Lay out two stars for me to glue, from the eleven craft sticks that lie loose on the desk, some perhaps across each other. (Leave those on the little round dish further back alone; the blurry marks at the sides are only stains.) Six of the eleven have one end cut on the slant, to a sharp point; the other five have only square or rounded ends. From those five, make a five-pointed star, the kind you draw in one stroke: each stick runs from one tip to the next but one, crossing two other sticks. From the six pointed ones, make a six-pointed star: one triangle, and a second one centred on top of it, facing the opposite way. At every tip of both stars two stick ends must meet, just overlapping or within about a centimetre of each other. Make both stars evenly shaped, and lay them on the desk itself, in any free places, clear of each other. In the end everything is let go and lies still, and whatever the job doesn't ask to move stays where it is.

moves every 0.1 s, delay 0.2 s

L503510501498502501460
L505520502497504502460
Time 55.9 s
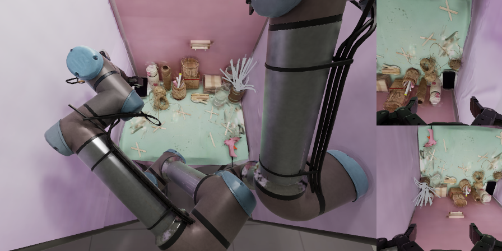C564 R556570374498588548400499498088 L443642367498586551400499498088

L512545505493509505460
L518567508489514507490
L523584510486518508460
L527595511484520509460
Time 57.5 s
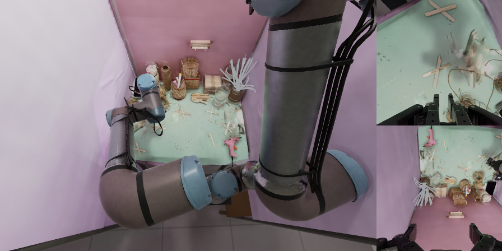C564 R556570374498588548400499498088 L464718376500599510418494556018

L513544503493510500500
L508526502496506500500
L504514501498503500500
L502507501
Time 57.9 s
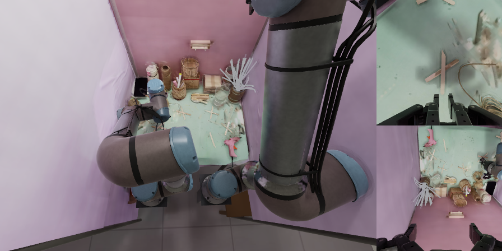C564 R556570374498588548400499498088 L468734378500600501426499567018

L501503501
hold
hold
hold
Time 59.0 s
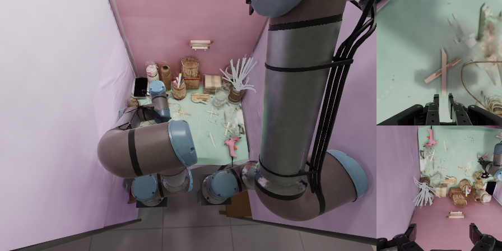C564 R556570374498588548400499498088 L469739378500600500428500569018

L492525493
L495518495
L497513497
L498508498
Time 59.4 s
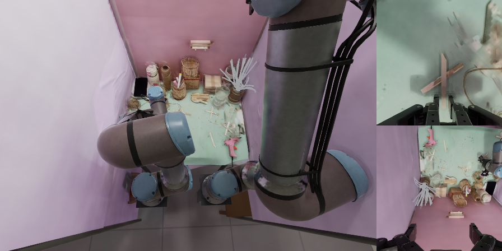C564 R556570374498588548400499498088 L466746376500600500428500569018

L499505499
L499503499500500500491
L499502498500500500491
L499501498500500500491
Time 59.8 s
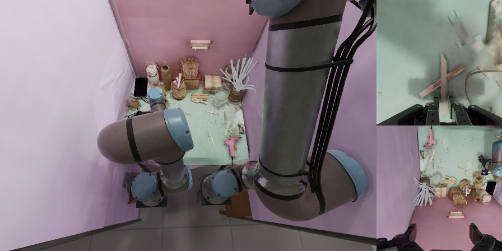C564 R556570374498588548400499498088 L466748375500600500428500569018

hold
L501497498
L501497498
L501497498
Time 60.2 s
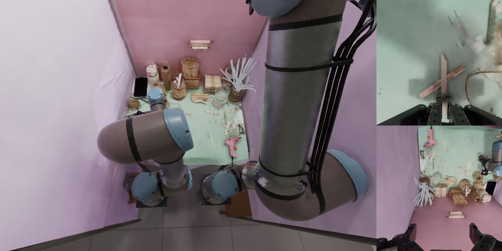C564 R556570374498588548400499498088 L466748375500600500428500569009

L501497499
L500498500
hold
hold
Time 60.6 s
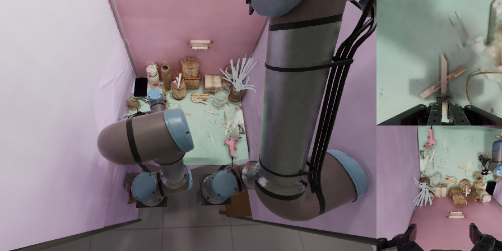C564 R556570374498588548400499498088 L466748375500600500428500569009

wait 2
L500493501
L500487501
L511479501500502500500
L521472500500505500500
L547475501500512500500
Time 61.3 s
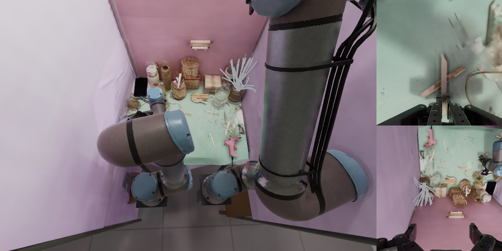C564 R556570374498588548400499498088 L466746375500600500428500569009

L570480501500518500500
L589488501500524500500
L601493501500527500500
L607497501500529500500
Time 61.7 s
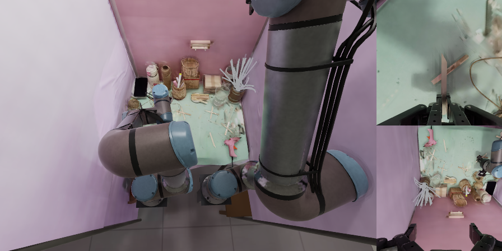C564 R556570374498588548400499498088 L475741375500600500434500575009

L610500501499529500500
L608505500499528500500
L605509500499528500500
L587515500500523500500
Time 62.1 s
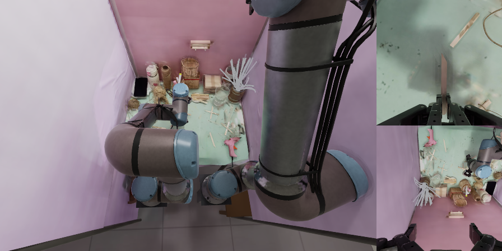C564 R556570374498588548400499498088 L500739376500600500453500588009

L569520499500518500500
L546522499500512500500
L528522499500507500500
L515519500500504500500
